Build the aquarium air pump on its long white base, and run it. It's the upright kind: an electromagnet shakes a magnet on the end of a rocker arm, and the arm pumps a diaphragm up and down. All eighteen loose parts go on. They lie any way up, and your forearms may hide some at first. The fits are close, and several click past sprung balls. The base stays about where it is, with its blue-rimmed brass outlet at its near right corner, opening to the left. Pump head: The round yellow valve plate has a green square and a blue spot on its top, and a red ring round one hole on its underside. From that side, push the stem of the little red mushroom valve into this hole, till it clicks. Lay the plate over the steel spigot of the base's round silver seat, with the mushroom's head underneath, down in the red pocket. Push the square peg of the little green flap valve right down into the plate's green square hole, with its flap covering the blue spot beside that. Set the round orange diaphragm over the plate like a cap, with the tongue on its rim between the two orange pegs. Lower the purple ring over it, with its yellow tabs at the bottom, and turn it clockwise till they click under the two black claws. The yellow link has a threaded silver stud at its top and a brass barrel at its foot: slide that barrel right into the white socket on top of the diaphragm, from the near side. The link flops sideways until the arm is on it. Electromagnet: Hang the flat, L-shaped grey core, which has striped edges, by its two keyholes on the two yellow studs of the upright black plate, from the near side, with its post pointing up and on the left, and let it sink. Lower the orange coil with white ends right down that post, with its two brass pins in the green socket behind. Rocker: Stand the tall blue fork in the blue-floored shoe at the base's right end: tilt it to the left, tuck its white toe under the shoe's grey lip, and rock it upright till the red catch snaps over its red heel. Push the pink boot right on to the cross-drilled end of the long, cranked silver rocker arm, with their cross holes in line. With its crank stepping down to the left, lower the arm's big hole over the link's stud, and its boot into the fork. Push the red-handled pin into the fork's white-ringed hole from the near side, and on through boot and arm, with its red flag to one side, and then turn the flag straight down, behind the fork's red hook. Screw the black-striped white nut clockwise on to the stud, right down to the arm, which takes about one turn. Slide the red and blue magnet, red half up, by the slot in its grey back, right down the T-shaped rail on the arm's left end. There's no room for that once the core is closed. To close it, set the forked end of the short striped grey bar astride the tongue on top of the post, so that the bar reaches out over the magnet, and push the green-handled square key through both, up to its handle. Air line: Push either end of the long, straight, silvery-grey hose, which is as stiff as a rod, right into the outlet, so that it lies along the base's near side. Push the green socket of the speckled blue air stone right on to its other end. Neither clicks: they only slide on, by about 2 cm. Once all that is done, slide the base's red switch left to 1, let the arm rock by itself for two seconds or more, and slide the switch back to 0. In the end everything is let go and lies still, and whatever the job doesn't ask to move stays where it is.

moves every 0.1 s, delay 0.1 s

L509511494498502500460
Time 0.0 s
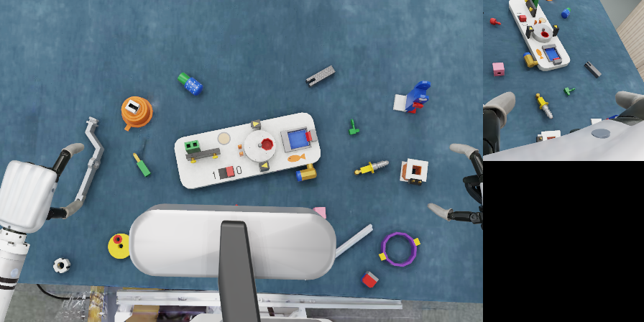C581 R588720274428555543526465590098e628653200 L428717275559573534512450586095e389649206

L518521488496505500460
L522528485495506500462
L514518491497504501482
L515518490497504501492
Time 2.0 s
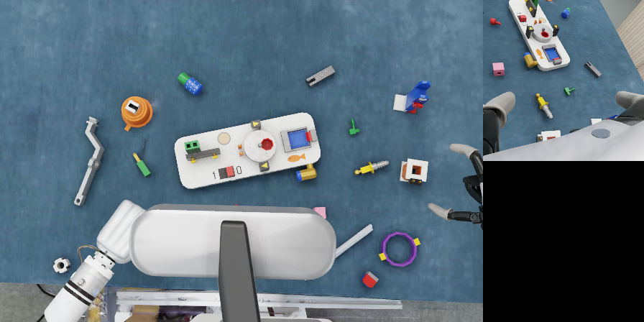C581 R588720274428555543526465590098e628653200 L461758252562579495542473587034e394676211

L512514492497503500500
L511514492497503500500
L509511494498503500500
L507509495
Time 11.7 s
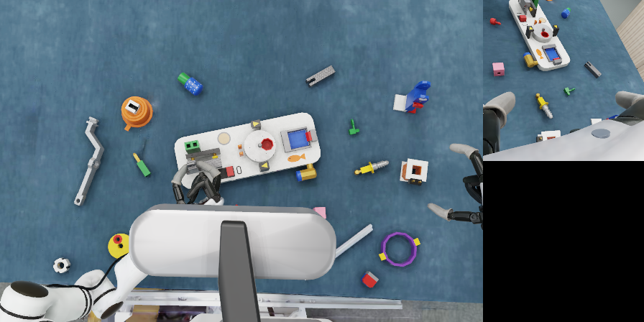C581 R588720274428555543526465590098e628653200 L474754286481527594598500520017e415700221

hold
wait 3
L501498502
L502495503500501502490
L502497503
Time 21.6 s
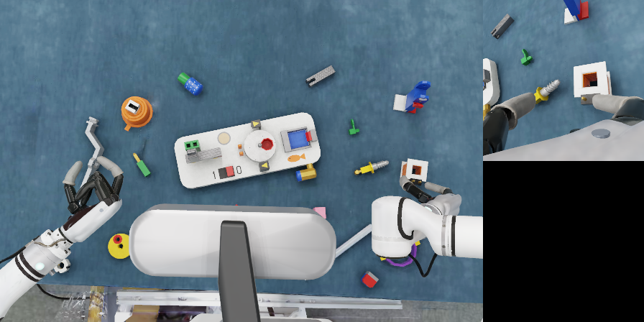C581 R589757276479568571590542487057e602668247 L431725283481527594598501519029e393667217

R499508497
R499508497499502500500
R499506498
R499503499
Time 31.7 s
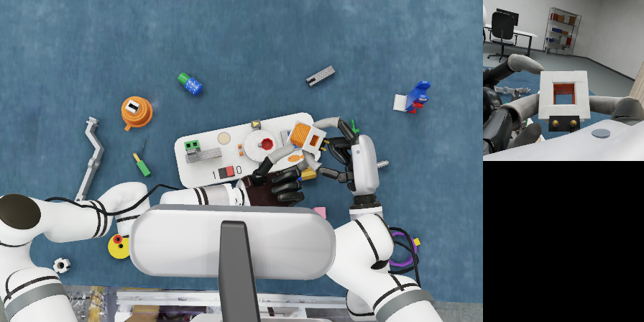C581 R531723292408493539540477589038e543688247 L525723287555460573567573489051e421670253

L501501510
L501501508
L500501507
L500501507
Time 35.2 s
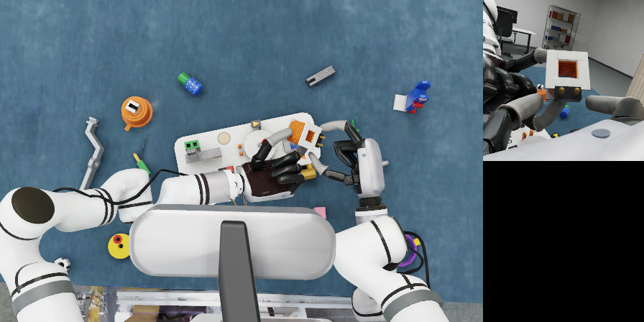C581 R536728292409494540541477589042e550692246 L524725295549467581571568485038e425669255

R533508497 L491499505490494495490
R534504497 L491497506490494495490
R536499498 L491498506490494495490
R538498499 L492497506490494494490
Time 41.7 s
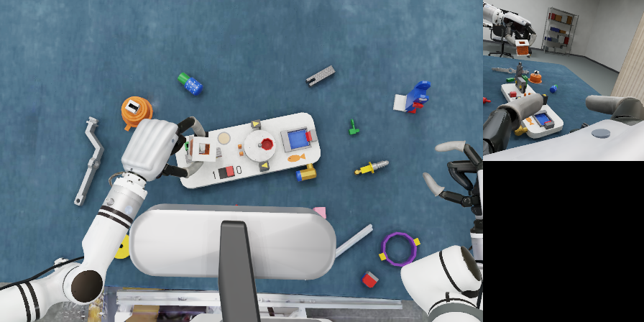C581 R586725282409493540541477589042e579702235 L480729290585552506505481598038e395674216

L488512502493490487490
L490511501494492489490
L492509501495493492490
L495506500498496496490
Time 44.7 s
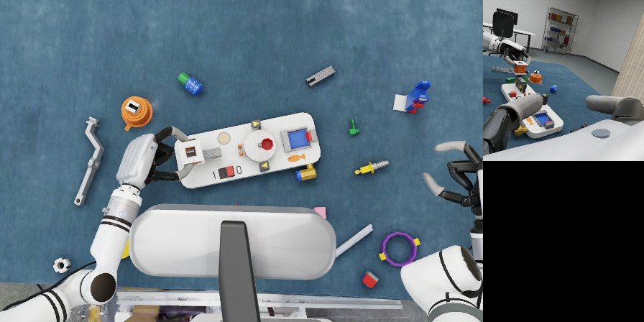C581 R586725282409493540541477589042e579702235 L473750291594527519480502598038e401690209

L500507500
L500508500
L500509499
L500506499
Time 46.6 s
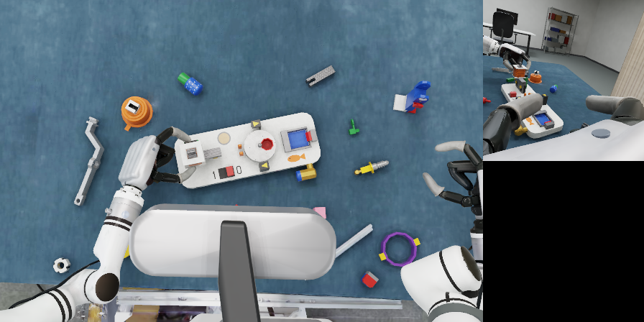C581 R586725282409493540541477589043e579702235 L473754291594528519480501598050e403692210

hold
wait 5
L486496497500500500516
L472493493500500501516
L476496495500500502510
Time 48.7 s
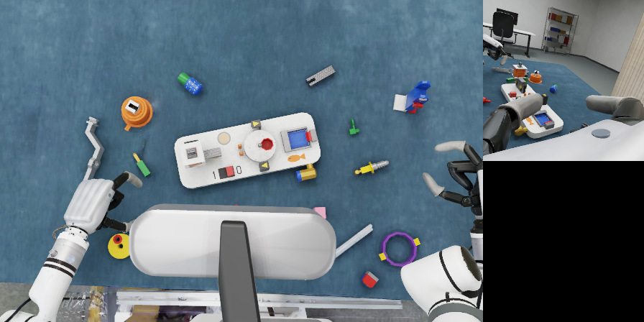C581 R586725282409493540541477589043e579702235 L445759266580560503497498600063e392672200

L481508474499505511500
L481507474499505511500
L481508476499505510500
L488504486500503506500
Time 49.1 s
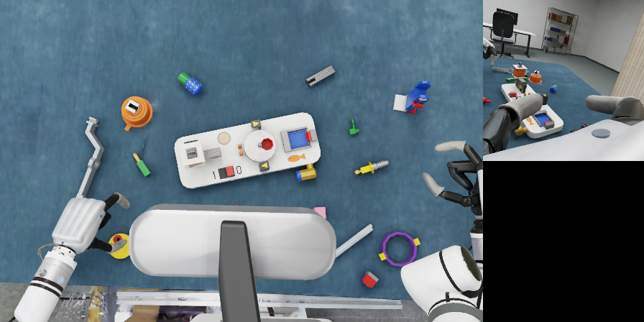C581 R586725282409493540541477589043e579702235 L437762255570571497504499600063e391667196

L490503489500502506500
L490503488500502506500
L491504488500502505500
L492503490500502504500
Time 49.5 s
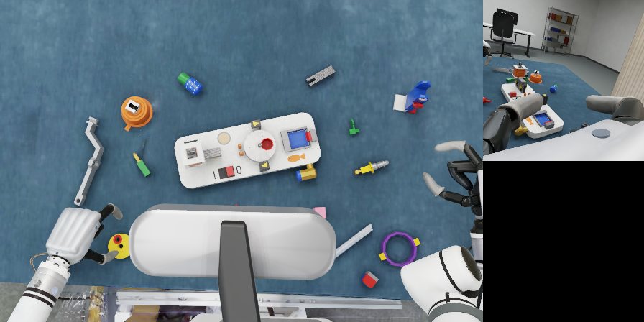C581 R586725282409493540541477589043e579702235 L433764250564577495508500600063e390665194

L493502492500502504500
L493502493500502504500
L494502494500501503500
L493502494500501503500
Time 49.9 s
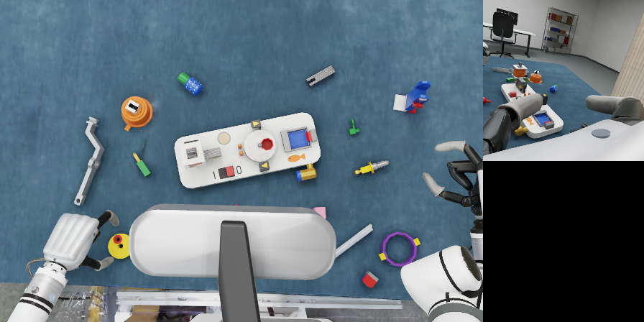C581 R586725282409493540541477589043e579702235 L431765247561579493510500599063e390665194

L494502494500501503500
L495501496500501503500
L497500498
L498500499
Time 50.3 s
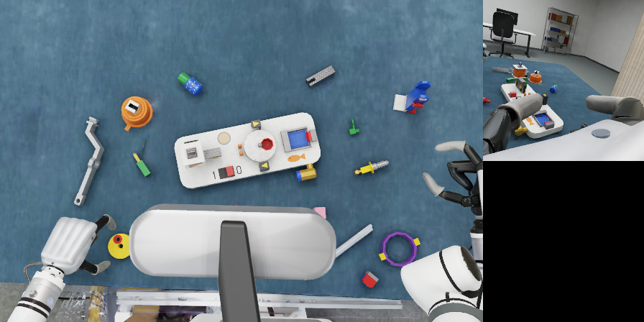C581 R586725282409493540541477589043e579702235 L430765246558581493511501599063e390665193

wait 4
L502509500
L505516499
L507518499
L504512499
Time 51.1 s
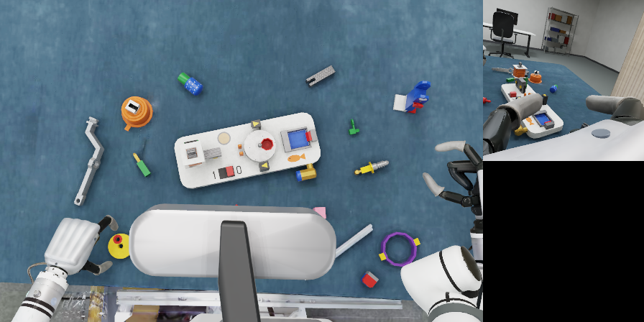C581 R586725282409493540541477589043e579702235 L430769245558581493512501599063e391668193

L504510500
L504509500
L504509500
L504508501
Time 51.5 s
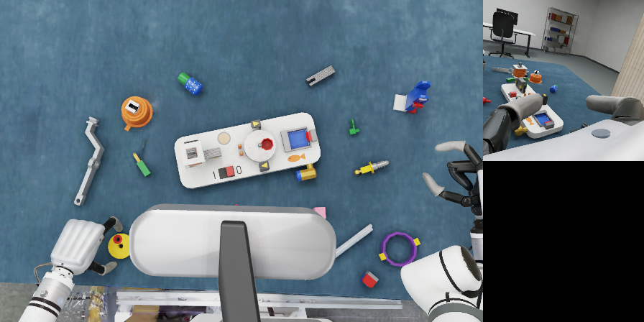C581 R586725282409493540541477589043e579702235 L432774245558581493511501599063e392672193

L503505501
L503505501
L503506500
L504506500
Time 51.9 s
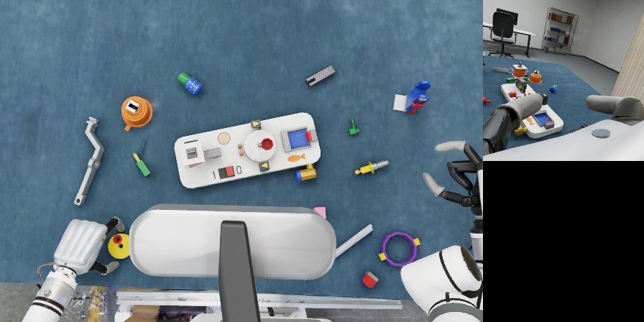C581 R586725282409493540541477589043e579702235 L432776245557582493511501599063e393674193

L502503500
hold
hold
hold
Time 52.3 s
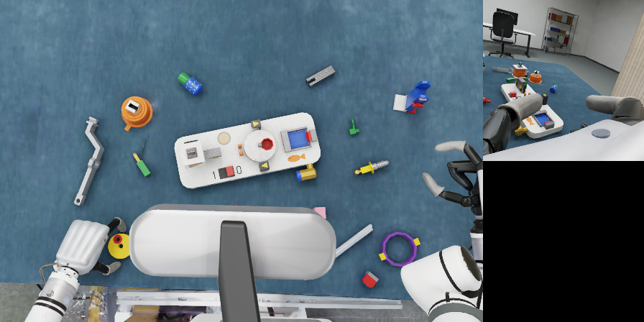C581 R586725282409493540541477589043e579702235 L433777245557582493512501599063e393676193

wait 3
L501500501500499500460
L501501501500499500460
L501500500500500500460
L500500500500500500460
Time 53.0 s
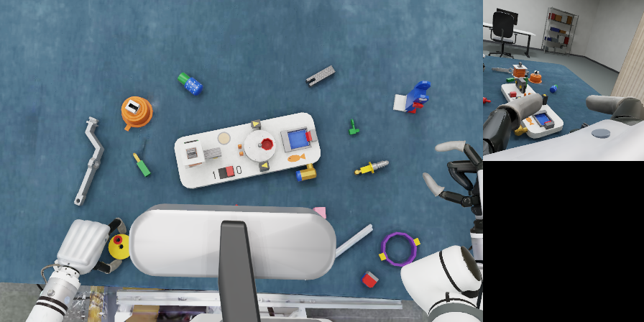C581 R586725282409493540541477589043e579702235 L433777245558581493511501599052e394676193

L499500500500500500460
hold
hold
hold
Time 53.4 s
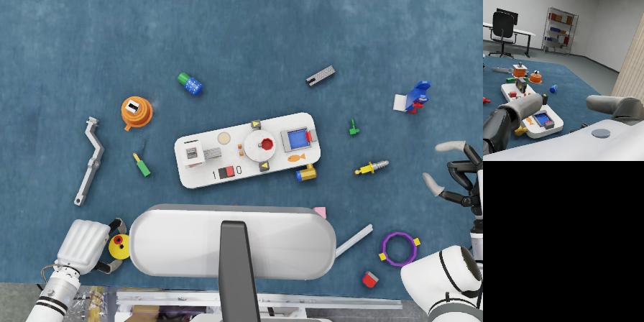C581 R586725282409493540541477589043e579702236 L433777245558581493511501599053e393675192

R490497511496496505521 L500485500
R479495521492493510521 L501470501501501501490
R482496519493494507513 L502473502
R483497518492494507505 L508481504505502503490
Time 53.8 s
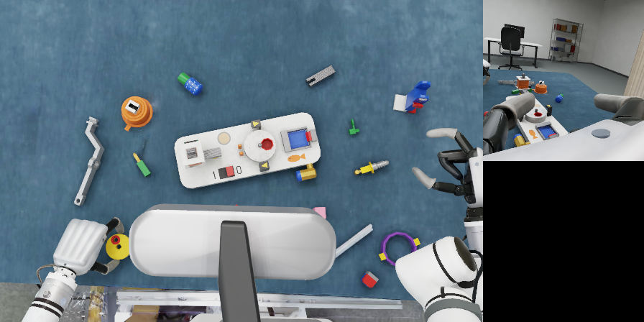C581 R580724288407487534536487593060e576699240 L433769245557582493512500599053e392670191

R479496522491492510500 L513485506509504507490
R482496517494493507500e497484516 L513487506507503504490
R482496516493494508500e499482516 L515488508508504504490
R477493520490492512500 L518488510512506508490
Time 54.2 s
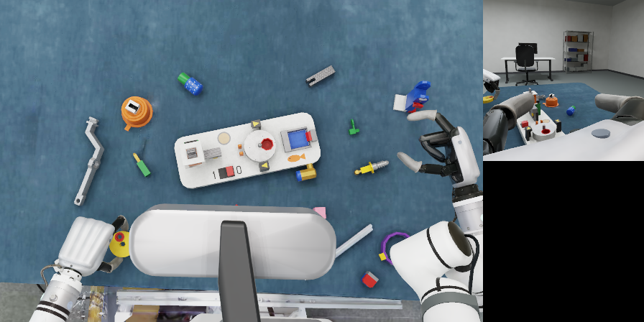C581 R574723294406479528528500596061e573695245 L437765247550587498518492598053e392669189

R482495514494494507500 L516490507509504504490
R483497511494494507500 L516490507509504505490
R477495514490492511500 L517488510512506509490
R470493513489490512500e496480514 L525485512514507509490
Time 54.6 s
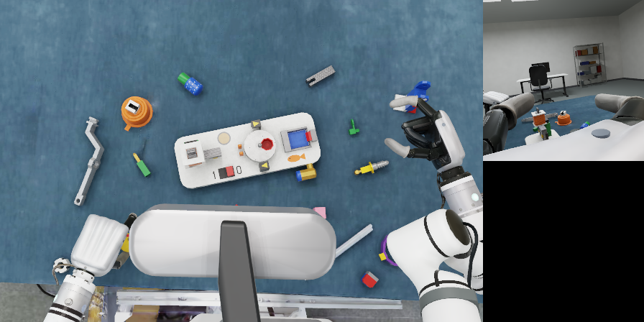C581 R566721300408468522518515597061e571690250 L442762249540591507528480594053e393672186

R471493510490490512500e499480513 L523485512514507509490
R472492506489490514500 L523485512514508509490
R472493502489490513500 L522485512514508509490
R471494496490490513500 L523485512514507509490
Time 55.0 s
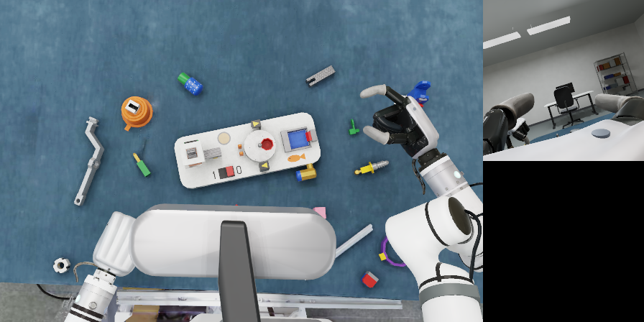C581 R554718304413453515500531595061e569684254 L451757253528593522542467585053e396677184

R471494493490490513500 L522486512514507510490
R470494489489489513500e499490505 L522486512514508510490
R470494486489489513500e500490505 L522486511514508510490
R472492484489490514500 L522486512515508510490
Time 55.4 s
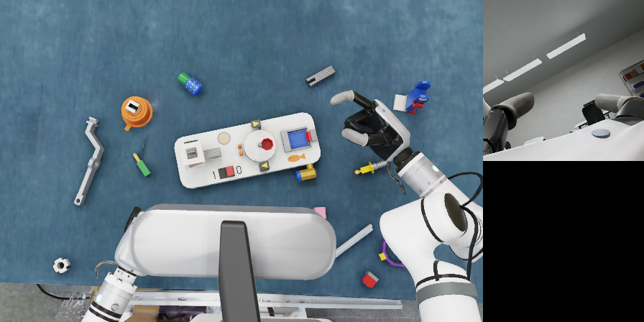C581 R542716301421439511479543588061e566682255 L460751258517591538557459571053e398683184

R472492481490490513500 L522486512515508509490
R471494478489490513500 L521486512514508510490
R471495477489490513500e498497501 L521485511514507510490
R482497485493494508500e505494503 L522486511514508510490
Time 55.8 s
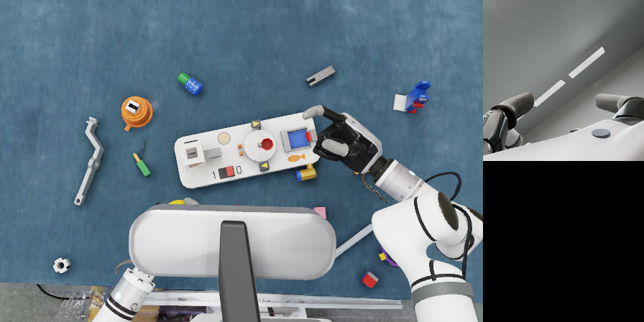C581 R530713293433427511459549576061e564681255 L468746262510583555570455555053e401687186

R496498497498498503500 L523487511514508510490
R502500502 L522487512514508510490
L522487511514508510490
Re508494503 L521487511514508511490
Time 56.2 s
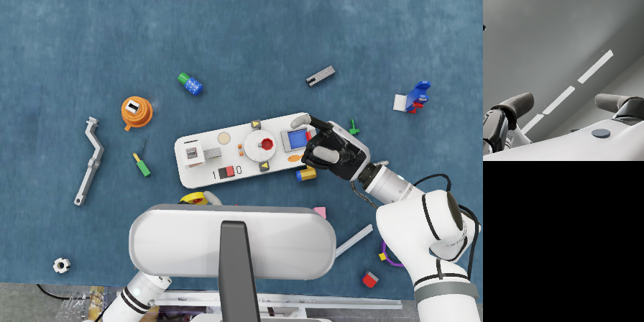C581 R528713291436424511453550573061e565680256 L477741266506571570582457537053e403691190

Re509493503 L522487511514508511490
R502499501 L522487511514508511490
L522487511514508511490
L522487511514508510490
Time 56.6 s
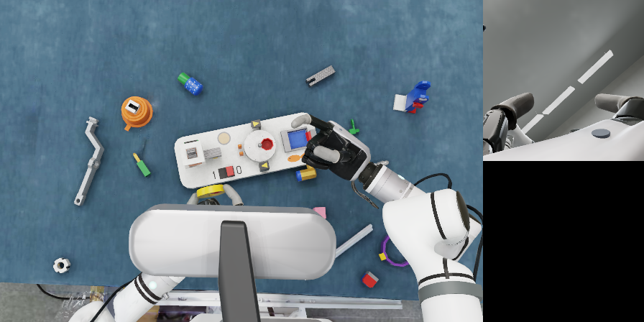C581 R528712291436424511453550573061e567679256 L486736270504556583592465519053e404694196

L522486512514508510490
Re509494502 L522486512514508511490
Re509494502 L522486511514508511490
L522485510514508510490
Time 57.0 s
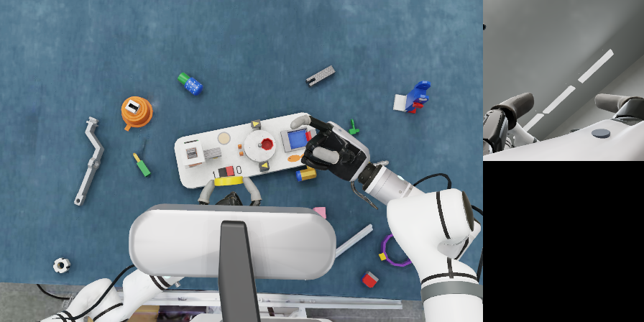C581 R528712291436424511453550573061e568678257 L494731274507539592597477502053e405695204

L522485511514508510490
L522485511514508511490
L522485511514509511490
L522486511514509511490
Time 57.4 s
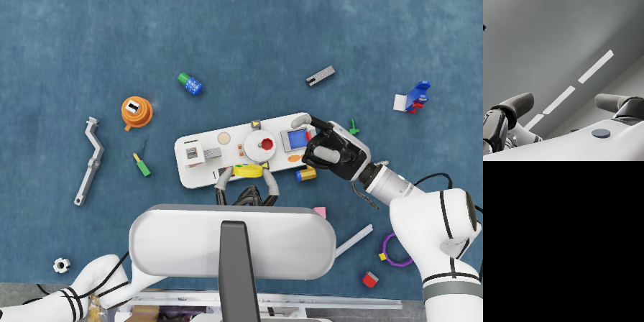C581 R528712291436424511453550573061e569678257 L503725279513521597599493488053e406694213

L521486511514508511490
Re507495501 L513492507508504507490
Re508495501 L511491506508504505490
L513491506509505506490
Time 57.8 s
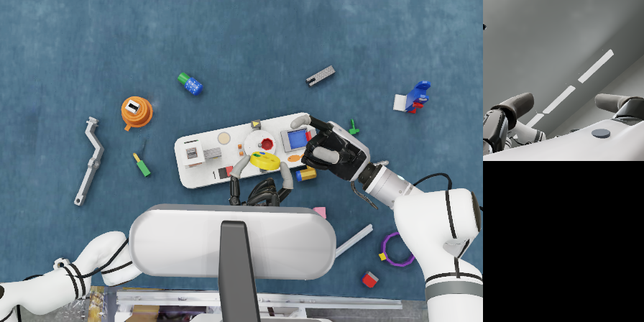C581 R528712291436424511453550573061e570677257 L510721282521507598597508478053e407691222

L513491507509505507490
L508495504505503504490
L507495503504503503490
L507495503505503503490
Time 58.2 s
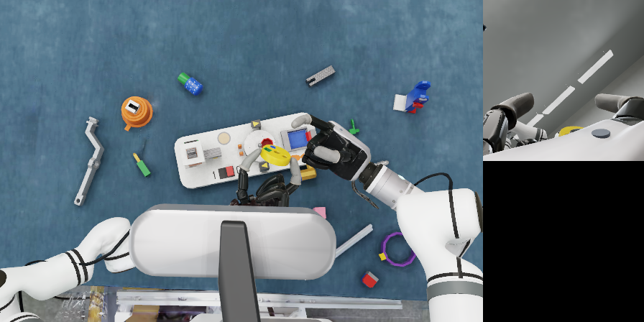C581 R528712291436424511453550573061e571677257 L514718284526500597595516475053e408689227

L506495504505502504490
L506496503504502504490
L506495503504502503490
Re506497501 L507494502505503503490
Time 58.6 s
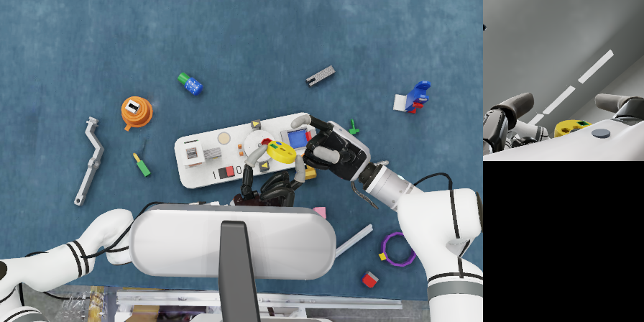C581 R528712291436424511453550573061e572676257 L517717285529495596593523473053e408688230

Re506496501 L505495502504502502490
L502498502
Le501497505
Le500497504
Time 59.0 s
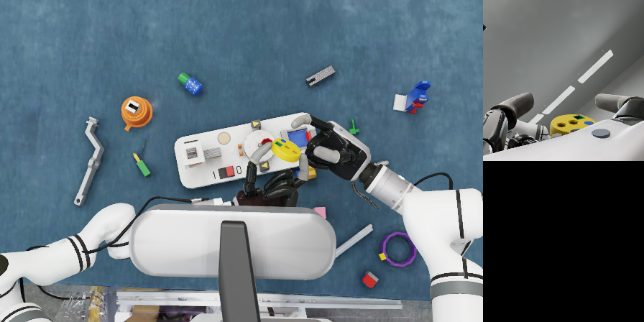C581 R528712291436424511453550573061e573676257 L518716286531492595593526472053e409687232

hold
hold
hold
hold
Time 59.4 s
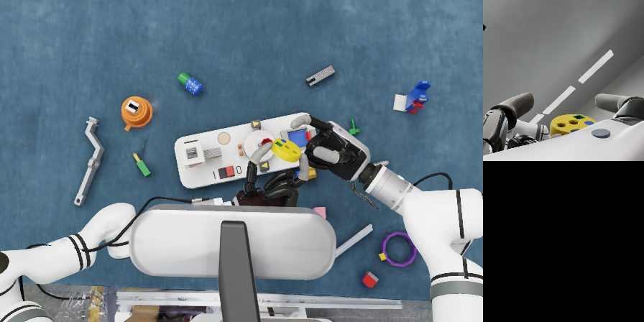C581 R528712291436424511453550573061e573676257 L518716286531493595592526472053e409686233

hold
hold
hold
hold
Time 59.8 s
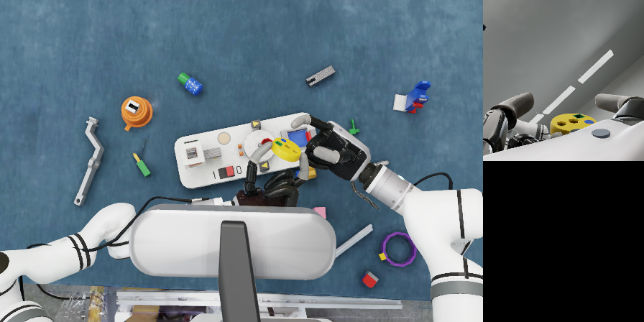C581 R528712291436424511453550573062e573676257 L518716286531492595593526472053e409686233

hold
R493503497
R489506494499501500500
R487507493
R489506495
R491505496
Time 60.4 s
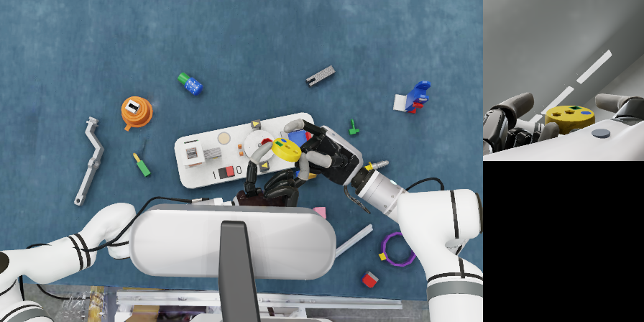C581 R524714289436424512454550573062e571677257 L518716286531492595593526472053e409686233

R493504496
R494503495
R493502495
R493502495
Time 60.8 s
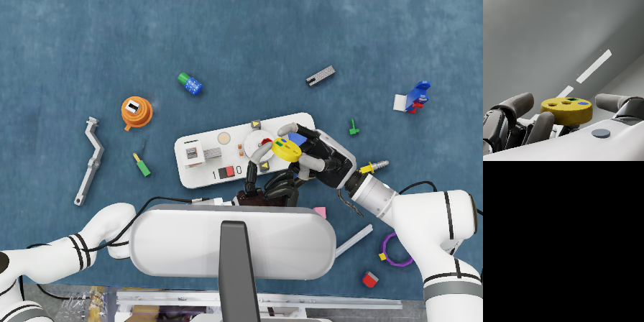C581 R522716288436424512454550573062e569678257 L518716286531492595592526472053e409686233

R495501496e502501500
R498501498e504500500
hold
hold
